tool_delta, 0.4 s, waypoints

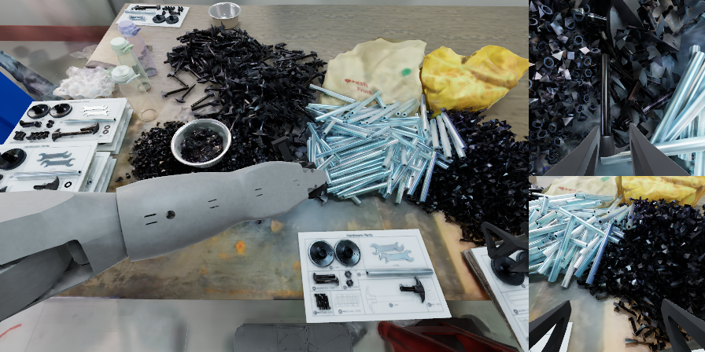R 569 483 125, 0 39 92, 100 1 -1, 89. L 79 560 313, -4 83 55, 91 -20 37, 29. Camera 640, 1 88 47, 100 -1 0

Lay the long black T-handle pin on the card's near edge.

R500500500500500500500 L506496515501500500501
